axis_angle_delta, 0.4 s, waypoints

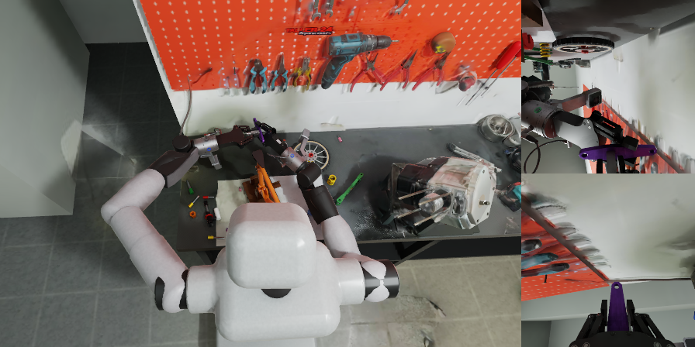R 585 13 200, 71 69 14, -8 28 -96, 25. L 555 27 209, 26 -97 0, 97 26 -1, 20. Camera -117 42 1152, 47 -3 -88, -5 -100 1

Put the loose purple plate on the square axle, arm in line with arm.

right position: 0.0 0.1 0.0; rotation: -0.92 0.14 0.36 0.4; gripper: 0.0
left position: -0.8 2.8 0.0; rotation: 0.71 0.44 0.55 1.0; gripper: 2.2
